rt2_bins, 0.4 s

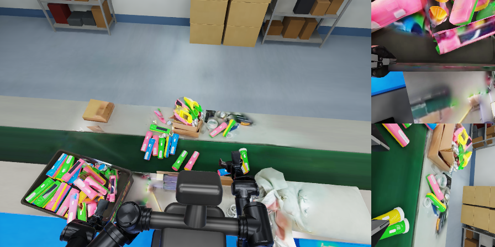R 464 -224 171, 81 12 -58, 16 -99 2, 107. L 48 473 115, 32 -3 -95, -22 -97 -4, 0. Camera -122 34 1388, 57 3 -82, 8 -100 2

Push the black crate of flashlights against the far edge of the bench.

0 128 128 128 128 128 128 0 130 112 128 128 128 134 255
